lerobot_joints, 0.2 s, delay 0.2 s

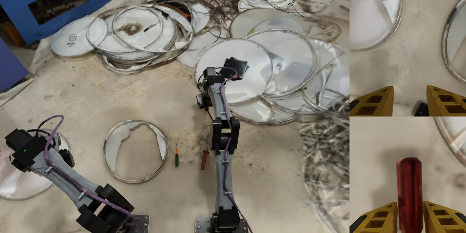R joints 4 153 149 -72 -1 -13, 557 -146 65, 24 4 -97, 29 -96 3, 25. L joints 58 73 75 -75 8 30, 154 392 224, 27 16 -95, 45 -89 -2, 32. Camera -116 -5 945, 56 1 -83, 3 -100 1
{"right_j1.pos": 4.0, "right_j2.pos": 152.6, "right_j3.pos": 148.7, "right_j4.pos": -72.3, "right_j5.pos": -1.3, "right_j6.pos": -12.8, "right_grip.pos": 27, "left_j1.pos": 57.7, "left_j2.pos": 73.0, "left_j3.pos": 74.8, "left_j4.pos": -75.2, "left_j5.pos": 8.4, "left_j6.pos": 30.2, "left_grip.pos": 34}

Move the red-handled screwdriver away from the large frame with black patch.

{"right_j1.pos": 4.7, "right_j2.pos": 146.0, "right_j3.pos": 143.3, "right_j4.pos": -76.9, "right_j5.pos": -6.1, "right_j6.pos": -34.7, "right_grip.pos": 0, "left_j1.pos": 57.7, "left_j2.pos": 73.0, "left_j3.pos": 74.8, "left_j4.pos": -75.2, "left_j5.pos": 8.4, "left_j6.pos": 30.2, "left_grip.pos": 34}
